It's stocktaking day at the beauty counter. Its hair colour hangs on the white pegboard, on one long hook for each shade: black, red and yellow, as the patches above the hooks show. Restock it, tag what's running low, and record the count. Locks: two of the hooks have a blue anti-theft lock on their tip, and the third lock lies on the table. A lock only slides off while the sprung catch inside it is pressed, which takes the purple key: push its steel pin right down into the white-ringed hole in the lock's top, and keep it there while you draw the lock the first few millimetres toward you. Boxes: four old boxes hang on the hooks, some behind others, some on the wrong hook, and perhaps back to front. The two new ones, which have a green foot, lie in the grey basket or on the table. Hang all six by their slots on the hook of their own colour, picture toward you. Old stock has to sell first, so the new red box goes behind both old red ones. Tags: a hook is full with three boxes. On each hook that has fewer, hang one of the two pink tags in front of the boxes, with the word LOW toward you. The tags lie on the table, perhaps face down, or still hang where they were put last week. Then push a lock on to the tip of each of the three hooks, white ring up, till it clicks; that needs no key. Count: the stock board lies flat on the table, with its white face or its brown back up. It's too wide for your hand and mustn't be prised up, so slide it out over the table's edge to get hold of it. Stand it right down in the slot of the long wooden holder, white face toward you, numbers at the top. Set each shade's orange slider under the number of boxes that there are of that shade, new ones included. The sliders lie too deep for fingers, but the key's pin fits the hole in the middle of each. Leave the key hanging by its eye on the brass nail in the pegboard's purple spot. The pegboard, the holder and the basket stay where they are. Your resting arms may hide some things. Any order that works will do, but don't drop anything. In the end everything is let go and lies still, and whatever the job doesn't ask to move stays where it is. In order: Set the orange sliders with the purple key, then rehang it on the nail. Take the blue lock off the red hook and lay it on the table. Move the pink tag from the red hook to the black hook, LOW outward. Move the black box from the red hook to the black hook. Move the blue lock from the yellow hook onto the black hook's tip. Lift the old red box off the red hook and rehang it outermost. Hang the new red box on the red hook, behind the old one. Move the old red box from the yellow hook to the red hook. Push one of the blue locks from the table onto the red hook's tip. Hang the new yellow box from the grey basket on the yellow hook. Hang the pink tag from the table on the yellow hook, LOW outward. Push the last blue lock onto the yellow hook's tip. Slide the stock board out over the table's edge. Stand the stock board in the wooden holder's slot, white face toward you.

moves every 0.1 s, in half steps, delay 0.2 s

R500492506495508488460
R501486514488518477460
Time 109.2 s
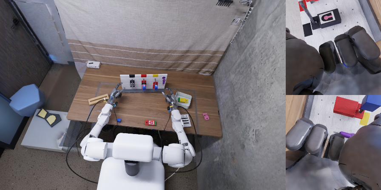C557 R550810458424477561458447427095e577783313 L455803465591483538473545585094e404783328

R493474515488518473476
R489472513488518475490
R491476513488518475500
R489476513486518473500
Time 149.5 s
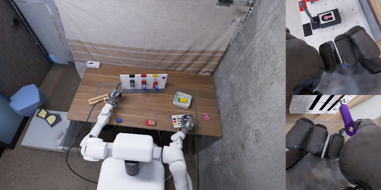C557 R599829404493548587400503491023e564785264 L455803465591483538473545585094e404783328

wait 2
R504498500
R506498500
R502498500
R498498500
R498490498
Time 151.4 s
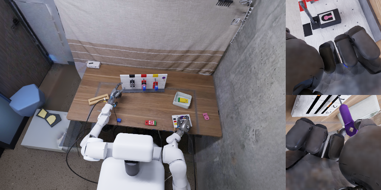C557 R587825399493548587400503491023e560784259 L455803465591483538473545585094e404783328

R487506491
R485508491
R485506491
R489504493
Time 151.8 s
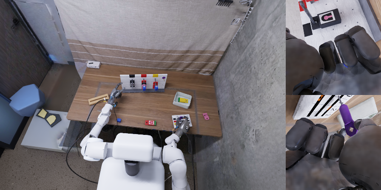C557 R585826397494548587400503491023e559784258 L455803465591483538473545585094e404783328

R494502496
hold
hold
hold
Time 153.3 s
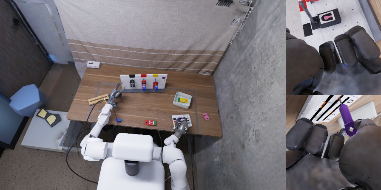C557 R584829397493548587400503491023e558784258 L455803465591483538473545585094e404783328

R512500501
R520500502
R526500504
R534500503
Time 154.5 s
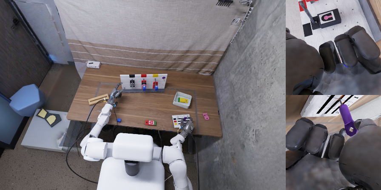C557 R599829398493548587400502491023e564782259 L455803465591483538473545585094e404783328

R536498505
R535498505
R530498504
R524498502
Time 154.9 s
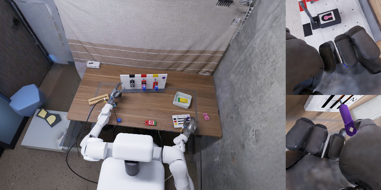C557 R604830399493548587400502491023e566782259 L455803465591483538473545585094e404783328

R516498503
R514498503
R516498503
R518498503
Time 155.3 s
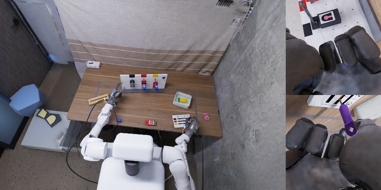C557 R607830399493548587400502491023e567782260 L455803465591483538473545585094e404783328

R520498502
R514498503
R508498503
R504498504
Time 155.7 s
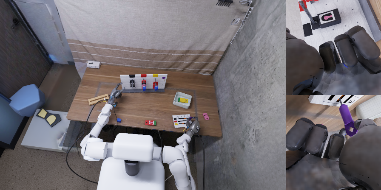C557 R610829399493549587400503491023e568781260 L455803465591483538473545585094e404783328

R502498502
hold
R502498502
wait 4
R498498500 L508498497509506511460
R496496500 L518496495520512525460
R496488500 L520494497524514528476
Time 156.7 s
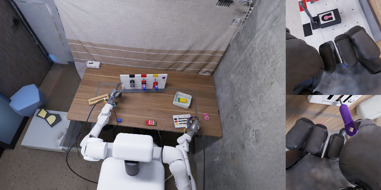C557 R611829399493548587400503491023e568781261 L455803465592484536473543586069e404783329

R496482498 L518494499524514528492
R498472498 L518494501522514528500
R500466496 L518492501522514528500
R491458509 L518492499524514528500
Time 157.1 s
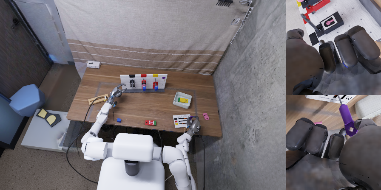C557 R610825399493548587400503491023e569781260 L460802463597501524477519595044e405780336

R481454517 L518492499524514528500
R465462539500496500490 L516494501520510525500
R454474554 L516492503517510519500
R448482560502494500490 L514492501515510517500
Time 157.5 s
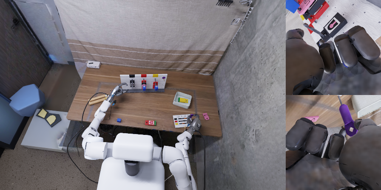C557 R607818404493549587400503491023e569782262 L464801462597516516484500599044e407776343

R463490539 L508494503509504511500
R465490537500496500490 L508492501511504511500
R459490545498496500490 L512498497513508517500
R448482558502494502490 L512494499515510519500
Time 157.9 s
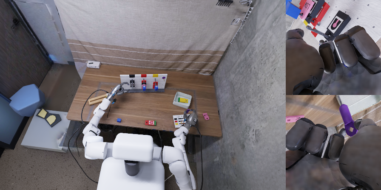C557 R601816411492549587401503488023e569785269 L466800462596523514488491599044e408773348

R465486539 L508490503511506511500
R465490537500496500490 L508492503509504509500
R459492545498496500490 L514496499513508515500
R448484558500494500490 L514494497515510519500
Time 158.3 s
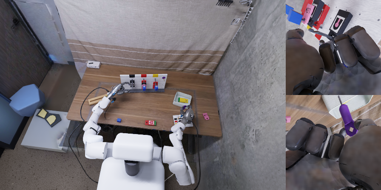C557 R593813420489548587401503486023e569787277 L468800461594532511494482598044e409770353

R467490537 L506490506511504511500
R465492537500496500490 L506490502511506511500
R459492545500496500490 L510496497513508515500
R448484558502494502490 L512490501515508517500
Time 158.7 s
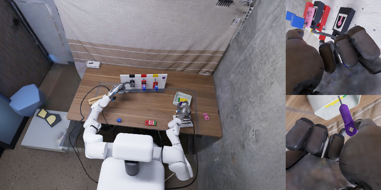C557 R586811429487549586401503483023e568789285 L470800460591541509502474596044e409766357

R465492537 L508492501509506511500
R465492537500496500490 L508492499511506511500
R459492545 L512496497515508517500
R448484558500494500490 L512492499515510519500
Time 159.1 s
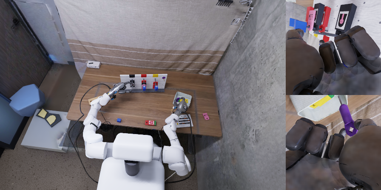C557 R578808439484548586402503480023e566790295 L473799460586550509511465593044e409763360

R465490537 L506490502509506511500
R467490537 L508490501511506511500
R459490545500496500490 L512496497513508517500
R446484558502494502490 L514492497515510519500
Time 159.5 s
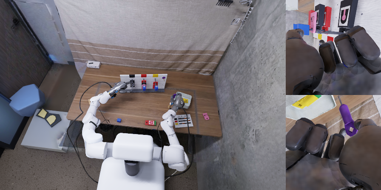C557 R571806448482548586403503478023e564790304 L475798459581559509520459589044e407760361

R467490537 L508490499511506511500
R465490537500496500490 L508492499511506511500
R461490545 L510496497513508515500
R448482558500494500490 L514492499517510517500
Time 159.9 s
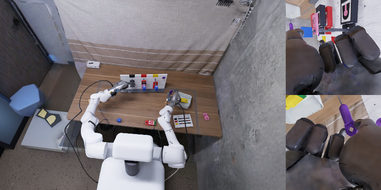C557 R564803456480548586403503475023e561789313 L477798459575566510529455584044e405758362

R465490537 L508490501511506511500
R469490536500496500490 L510490501511504511500e484490499
R459490545500496500490 L510496497513506517500
R446482556502494500490 L514496493515510519500
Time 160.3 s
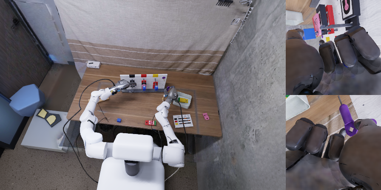C557 R557801465477548585404503473023e558787322 L479797459568572513537450578044e403756363

R467488537 L510494497511508511500
R483496539 L512492499513508515500
R488504553 L518494495520512525500
R487500539 L523488492524516528500
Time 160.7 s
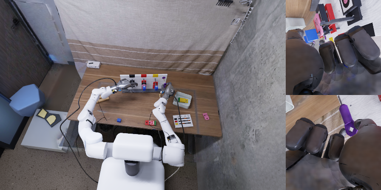C557 R552800472476547585404504471023e555785329 L481797458561577515547449572044e401753363

R493498513 L524486494524516528500
L524486496524514526500
R496502500 L524486496526514526500
R496502500 L522488494526516528500
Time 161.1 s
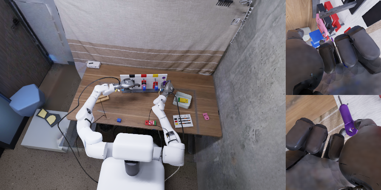C557 R551799477476547585404503471023e554783333 L486796456547585523564449558044e399750364

R496502500 L524488494524516528500
R496500500 L524486494524514528500
R496500500 L526486494524514528500
L523488492524516528500
